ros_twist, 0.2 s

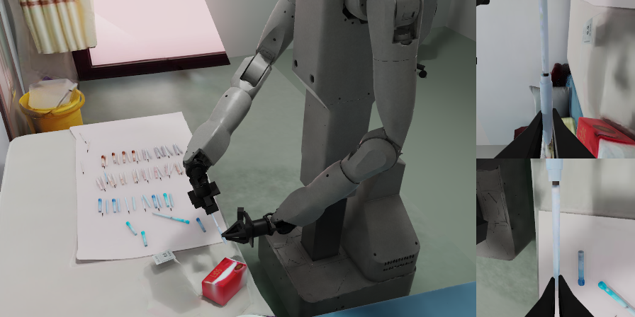R 459 2 128, -24 0 -97, 97 -1 -24, 3. L 448 131 116, 100 0 0, 0 0 -100, 10. Base. Camera 831 1342 1298, -28 -78 -56, -94 33 0

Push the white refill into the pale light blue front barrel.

right_twist: {linear: {x: -0.005, y: 0.044, z: -0.006}, angular: {x: 0.03, y: 0.01, z: -0.01}}
right_gripper: {position: 0.001}
left_twist: {linear: {x: -0.002, y: -0.003, z: -0.003}, angular: {x: -0.01, y: 0.01, z: 0.02}}
left_gripper: {position: 0.005}
cmd_vel: {linear: {x: 0.000, y: 0.000}, angular: {z: 0.00}}
